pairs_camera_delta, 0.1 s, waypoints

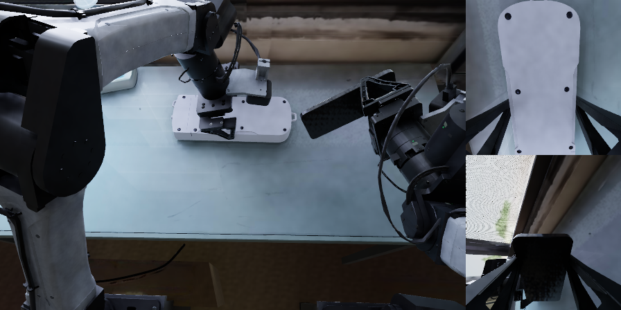R 231 -94 497, -16 -73 66, 47 53 70, 71. L -4 -85 614, 32 43 84, -5 90 -44, 98. Camera 557, -5 -42 -91

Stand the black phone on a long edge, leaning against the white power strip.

R: position x=-15 y=+1 z=-15 rotation rx=+3.9 ry=-4.3 rz=+0.9 grip=-6 | L: position x=-4 y=-10 z=-60 rotation rx=-1.4 ry=-0.6 rz=-4.4 grip=+1
